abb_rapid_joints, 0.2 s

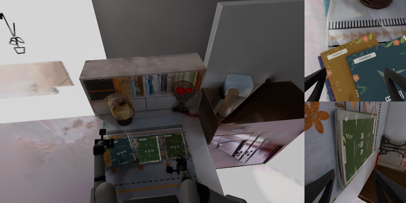R joints 20 74 -29 -139 -43 42 2, 385 -221 61, 87 3 -49, 49 1 87, 60. L joints -2 17 12 -115 1 72 -25, 549 309 123, 66 -8 -75, -8 -100 3, 90. Camera -113 -13 1204, 70 -4 -71, -8 -100 -3
T_ROB_R: MoveAbsJ [20.2,73.8,-29.2,-139.0,-42.8,42.1,2.5], vmax, fine, tool0;
T_ROB_R: g_MoveTo 60.2;
T_ROB_L: MoveAbsJ [-2.0,16.7,12.0,-115.0,0.6,71.7,-24.7], vmax, fine, tool0;
T_ROB_L: g_MoveTo 89.9;

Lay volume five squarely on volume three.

T_ROB_R: MoveAbsJ [19.2,67.8,-35.3,-138.7,-52.0,44.2,-1.0], vmax, fine, tool0;
T_ROB_L: g_MoveTo 89.4;
